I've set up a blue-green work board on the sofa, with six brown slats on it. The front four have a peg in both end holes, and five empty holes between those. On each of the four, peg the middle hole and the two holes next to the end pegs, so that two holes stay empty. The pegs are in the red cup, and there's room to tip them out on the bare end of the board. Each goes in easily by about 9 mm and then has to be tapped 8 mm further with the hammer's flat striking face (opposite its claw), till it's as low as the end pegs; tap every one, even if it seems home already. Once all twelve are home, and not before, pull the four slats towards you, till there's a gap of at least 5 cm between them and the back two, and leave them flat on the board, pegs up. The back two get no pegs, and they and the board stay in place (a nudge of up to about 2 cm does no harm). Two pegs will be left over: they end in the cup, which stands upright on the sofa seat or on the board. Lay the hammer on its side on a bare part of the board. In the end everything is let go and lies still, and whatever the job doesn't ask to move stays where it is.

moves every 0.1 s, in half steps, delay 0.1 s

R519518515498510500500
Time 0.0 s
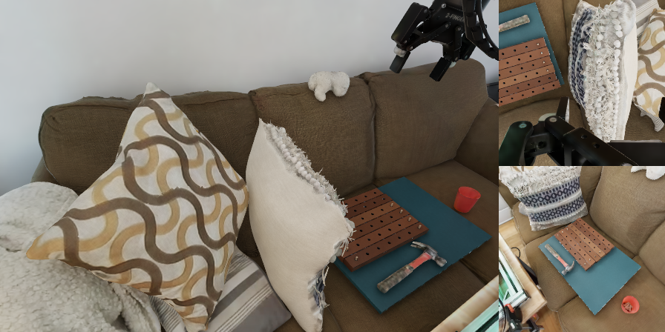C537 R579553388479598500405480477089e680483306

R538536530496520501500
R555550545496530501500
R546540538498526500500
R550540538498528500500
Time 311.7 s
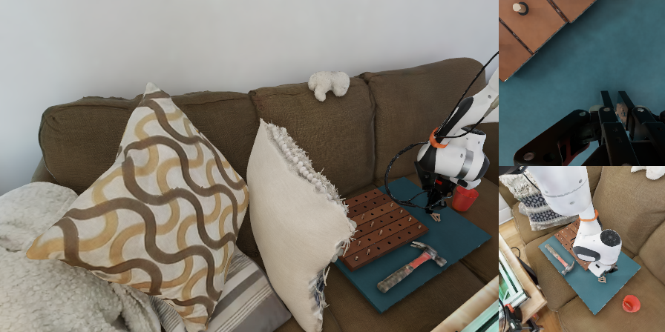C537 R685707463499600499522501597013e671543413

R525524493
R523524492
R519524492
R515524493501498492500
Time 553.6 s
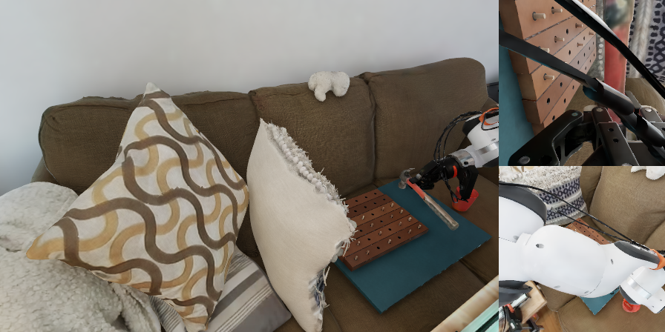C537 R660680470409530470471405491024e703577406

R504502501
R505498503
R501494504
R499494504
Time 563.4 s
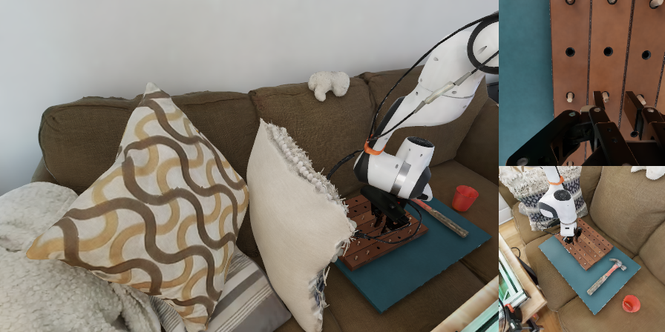C537 R625699432499600499452500588028e625533397

R511526502
R510524500
R510522500
R510518500
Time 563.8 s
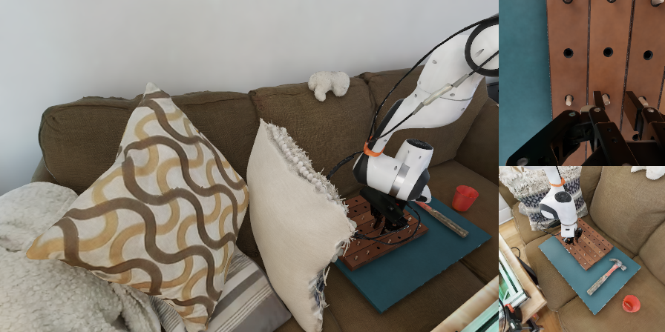C537 R625701432499600499453500588028e625535397

R510516500
R510514500
R512512500
R512512500
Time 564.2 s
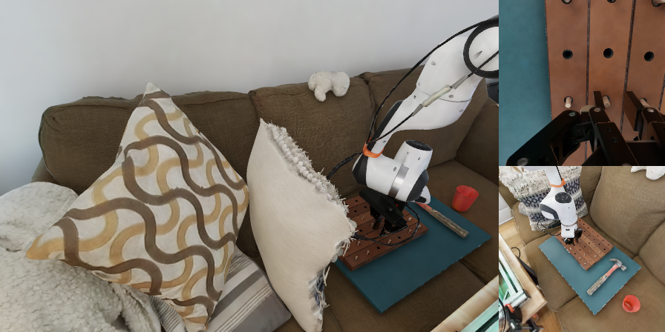C537 R625702432499600499453500588028e625536398

R510510500
R506508499
R502504500
hold
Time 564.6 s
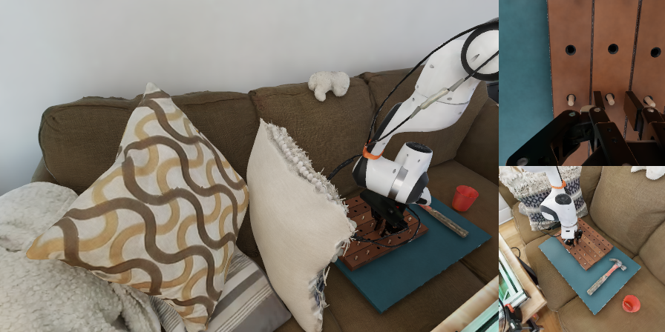C537 R626703432500600500453500588028e625537398

hold
hold
hold
hold
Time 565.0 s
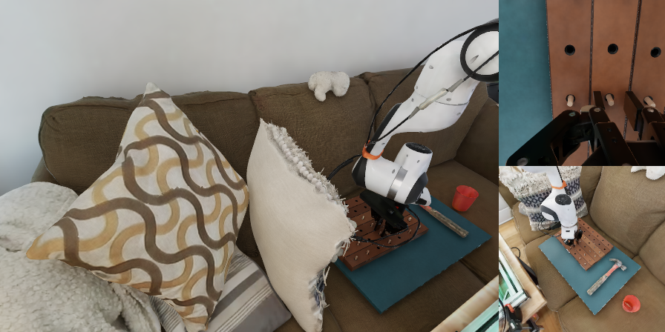C537 R626703432500600500453500588028e625537398

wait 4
R500498500500500500472
R500498500500500500472
R500498500500500500476
R500498500500500500486
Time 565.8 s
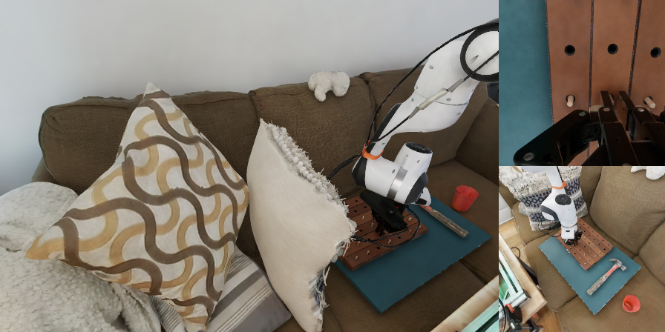C537 R626703432500600500453500588005e625537398

R503500495500500500495
R504500491500500500495
R512500479500500500495
R518502468
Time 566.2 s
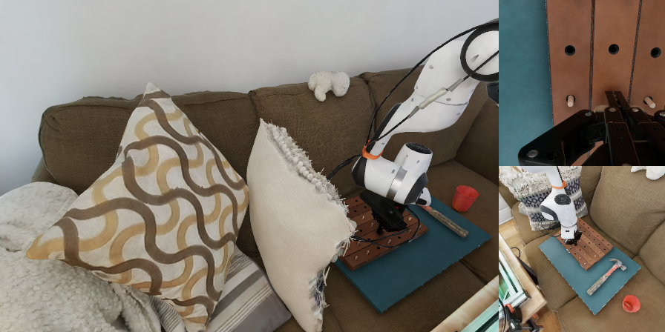C537 R626703431500600501453499588005e627538400

R526502456
R534504445
R539506436
R542508431494500501495
